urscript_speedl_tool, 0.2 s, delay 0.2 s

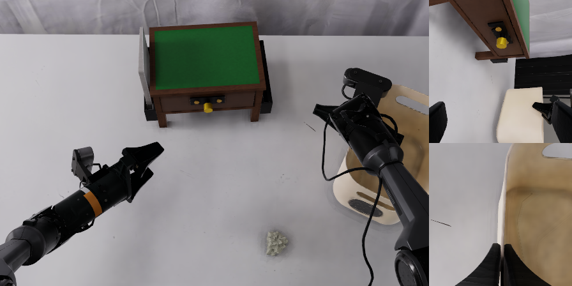R 283 817 448, 30 86 41, 88 -9 -47, 3. L -123 813 369, 68 29 68, 31 -95 9, 90. Camera 972, 0 89 45, 100 0 0

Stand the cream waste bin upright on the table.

speedl(in_tool([-0.015, -0.004, 0.023, 0.00, -0.03, -0.03]), a=5) # right
rq_move(255) # right
speedl(in_tool([0.000, 0.000, 0.000, 0.00, 0.00, 0.00]), a=5) # left
rq_move(23) # left
